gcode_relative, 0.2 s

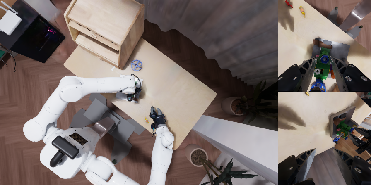R 451 -280 165, 51 53 -68, -18 84 52, 52. L 439 -60 133, -12 -8 -99, -59 81 0, 38. Camera 429 -148 1280, 4 3 -100, 58 -81 0

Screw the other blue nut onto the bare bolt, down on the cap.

T1 G91 G1 X0.0 Y0.0 Z0.0 A0.0 B0.0 C0.0 S50.8
T2 G91 G1 X-0.5 Y0.1 Z0.0 A0.1 B-0.1 C12.2 S38.9
